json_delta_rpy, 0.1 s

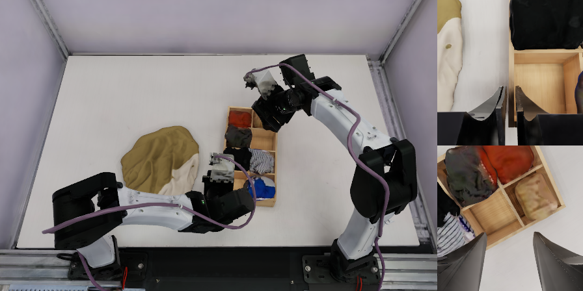R 385 -126 137, 37 44 -82, 83 -55 8, 49. L 218 13 62, 89 -8 -45, -8 -100 1, 6. Camera -171 13 947, 50 1 -87, 2 -100 0

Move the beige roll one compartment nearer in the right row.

{"right": {"position": {"x": 10.3, "y": -0.9, "z": -0.8}, "rotation": {"roll": -0.6, "pitch": -0.5, "yaw": 4.0}}, "left": {"grip": 0.00}}
